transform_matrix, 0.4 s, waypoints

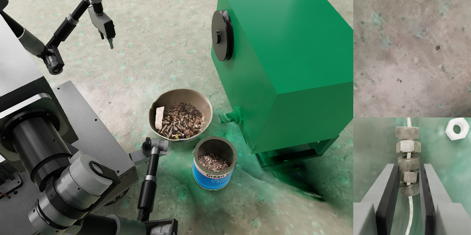R 318 -101 29, 6 24 -97, 96 -27 -1, 12. L 471 422 332, 1 0 -100, 0 -100 0, 82. Camera 47 -680 1294, 35 45 -82, 79 -62 0
right matrix: 0.262 0.963 0.061 0.318 0.932 -0.269 0.242 -0.101 0.249 -0.007 -0.968 0.029; gripper: 0.012
left matrix: 1.000 -0.002 0.011 0.471 -0.002 -1.000 0.003 0.422 0.011 -0.003 -1.000 0.332; gripper: 0.082

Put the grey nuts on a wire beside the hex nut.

right matrix: 0.264 0.962 0.067 0.319 0.930 -0.272 0.247 -0.100 0.256 -0.002 -0.967 0.024; gripper: 0.007
left matrix: 1.000 -0.003 0.010 0.471 -0.003 -1.000 0.004 0.422 0.010 -0.004 -1.000 0.332
